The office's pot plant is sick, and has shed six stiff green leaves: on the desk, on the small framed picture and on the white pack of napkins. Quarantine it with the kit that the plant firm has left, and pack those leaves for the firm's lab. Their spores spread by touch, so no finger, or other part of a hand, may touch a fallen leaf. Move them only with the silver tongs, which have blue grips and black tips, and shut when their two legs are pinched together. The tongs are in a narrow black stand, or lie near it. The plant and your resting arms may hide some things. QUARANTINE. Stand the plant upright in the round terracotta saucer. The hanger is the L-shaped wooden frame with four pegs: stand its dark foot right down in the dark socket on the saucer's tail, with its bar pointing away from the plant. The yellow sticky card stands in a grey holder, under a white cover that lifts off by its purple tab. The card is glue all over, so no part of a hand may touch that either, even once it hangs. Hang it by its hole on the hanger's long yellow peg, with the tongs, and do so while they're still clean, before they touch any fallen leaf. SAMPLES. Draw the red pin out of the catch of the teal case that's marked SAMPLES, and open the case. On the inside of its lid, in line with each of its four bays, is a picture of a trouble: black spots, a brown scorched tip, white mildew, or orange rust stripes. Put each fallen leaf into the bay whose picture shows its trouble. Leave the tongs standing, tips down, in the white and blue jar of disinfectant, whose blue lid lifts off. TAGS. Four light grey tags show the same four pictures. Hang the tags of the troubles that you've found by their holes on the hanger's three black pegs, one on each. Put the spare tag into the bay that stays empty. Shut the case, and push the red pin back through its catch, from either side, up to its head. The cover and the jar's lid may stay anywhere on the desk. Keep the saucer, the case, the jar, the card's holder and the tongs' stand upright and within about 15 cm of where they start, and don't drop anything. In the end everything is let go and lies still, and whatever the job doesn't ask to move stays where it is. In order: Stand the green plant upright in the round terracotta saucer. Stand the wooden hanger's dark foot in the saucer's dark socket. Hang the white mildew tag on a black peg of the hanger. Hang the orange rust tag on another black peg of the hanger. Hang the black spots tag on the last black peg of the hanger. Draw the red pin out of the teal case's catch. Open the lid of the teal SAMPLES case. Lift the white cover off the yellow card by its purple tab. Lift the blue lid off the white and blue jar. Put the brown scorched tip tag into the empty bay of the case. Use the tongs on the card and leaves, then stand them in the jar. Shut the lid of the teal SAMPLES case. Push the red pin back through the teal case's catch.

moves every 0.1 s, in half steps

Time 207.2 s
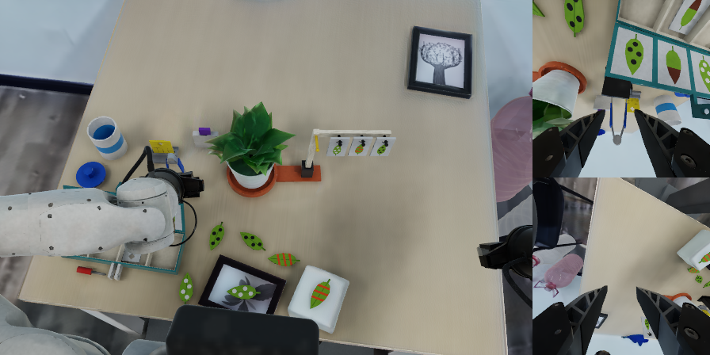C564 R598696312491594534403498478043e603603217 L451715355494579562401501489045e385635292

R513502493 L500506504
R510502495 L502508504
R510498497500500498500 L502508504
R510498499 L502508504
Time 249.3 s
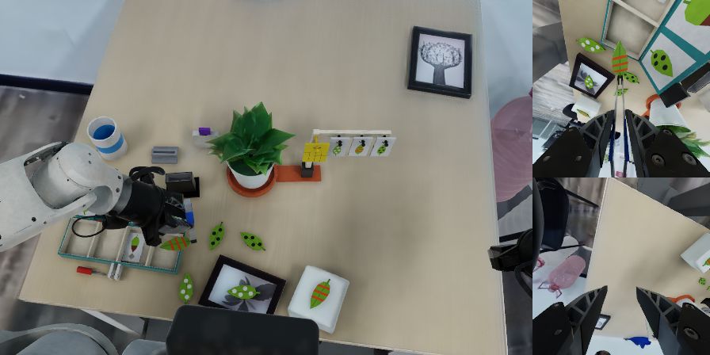C564 R602695311492594533402499478043e601599219 L464712328560580503476515596018e376632272

L470500501500492500490
L474500502500492502490
L476500502500494502490
L472500502500494500490
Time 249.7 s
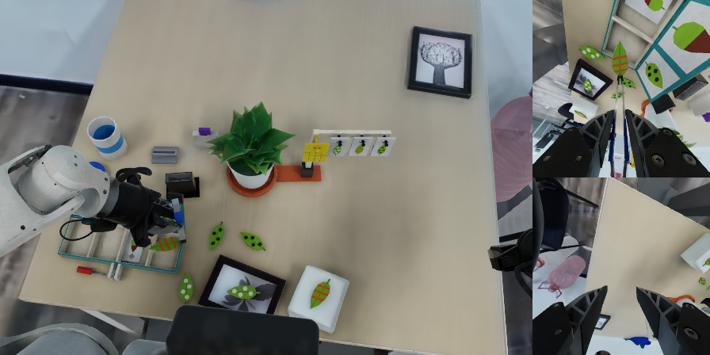C564 R602695311492594533402499478043e601599219 L459712328559581505471515595018e374635266

L470500505502492500490
L468500507502490502490
L474500504500492500490
L474500504502492500490
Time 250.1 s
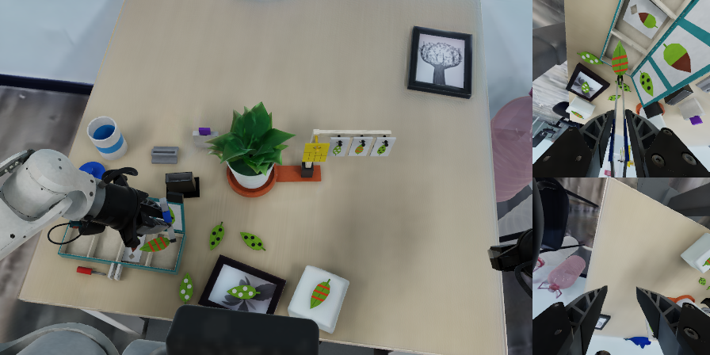C564 R602695311492594533402499478043e601599219 L452712329558581509466514593018e374639259

L470500505502492502490
L470500505502492500490
L470500505502492500490
L472502504502492502490e500502478
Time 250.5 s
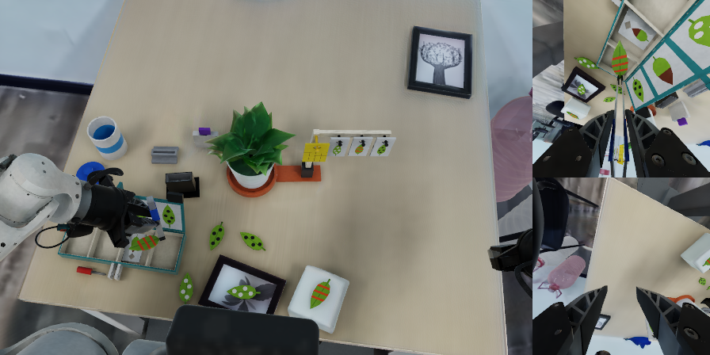C564 R602695311492594533402499478043e601599219 L447712330557581514461512591018e373643253

L472502504500490502490e500498478
L470504501500490500490
L468504501500490500490
L468504503502490502490
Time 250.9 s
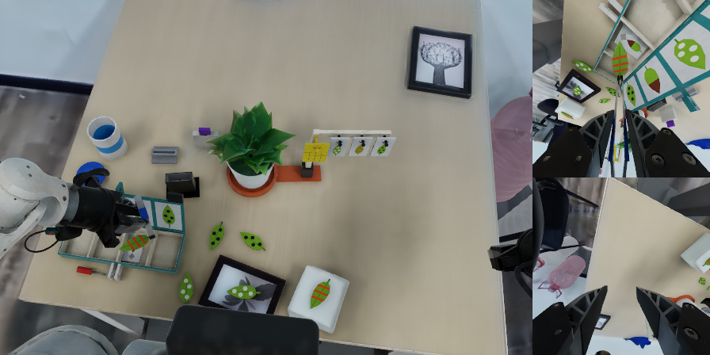C564 R602695311492594533402499478043e601599219 L441712330556581518455511588018e374644248

L472504502502492502490
L474504500502492500490
L470504503502490500490
L466504505502488500490
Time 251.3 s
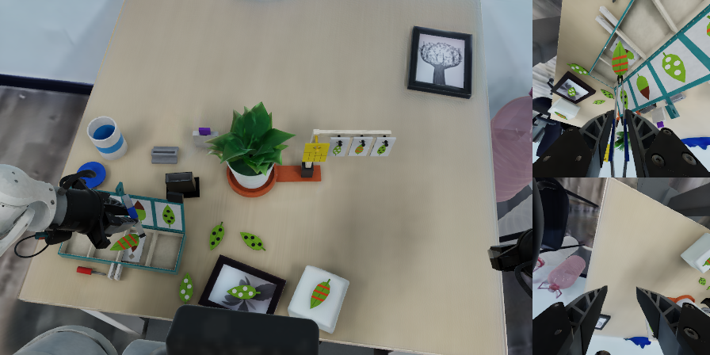C564 R602695311492594533402499478043e601599219 L436712331554581523449510585018e374646243

L466504505502490502490e502496480
L472504502502492502490e501492484
L472506500502490500490
L468506503502488500490
